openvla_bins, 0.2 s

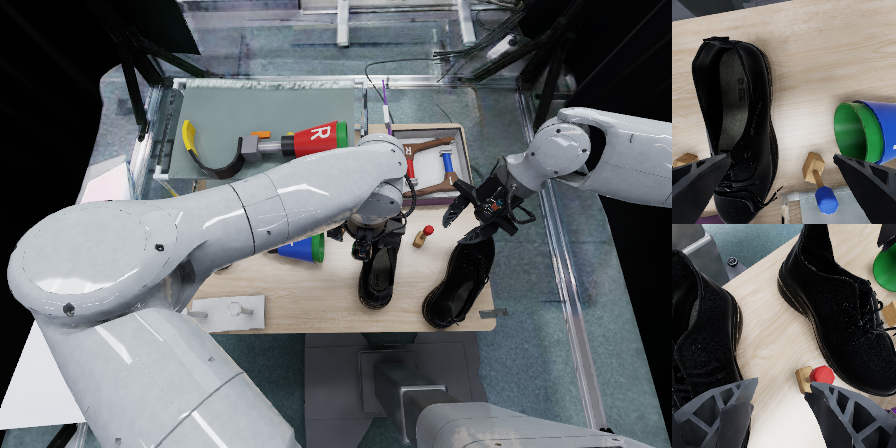R 263 14 675, -39 58 72, -71 -69 17, 41. L 53 37 658, -1 40 92, -99 -15 5, 77. Camera 792, 0 -32 -95

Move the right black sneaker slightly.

143 145 123 130 131 114 137 128 128 128 128 128 128 253
